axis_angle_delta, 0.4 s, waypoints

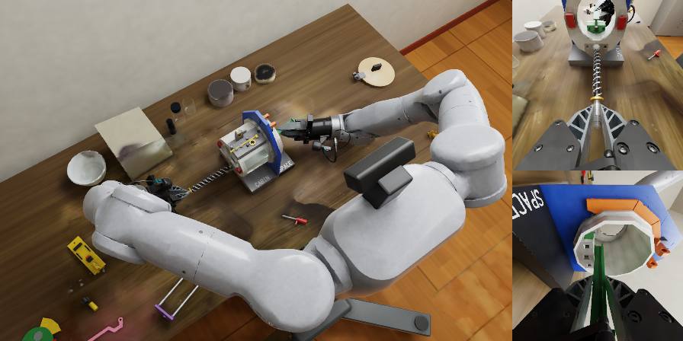R 431 -116 100, 54 84 -2, 0 2 100, 16. L 420 234 79, 1 -70 -71, -100 -3 1, 10. Camera -34 286 1134, 35 -23 -91, -56 -83 0

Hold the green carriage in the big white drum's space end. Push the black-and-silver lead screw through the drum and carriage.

right position: 0.0 0.0 0.0; gripper: 0.0
left position: 0.1 -1.1 0.1; rotation: -0.83 -0.53 0.19 0.2; gripper: 0.0
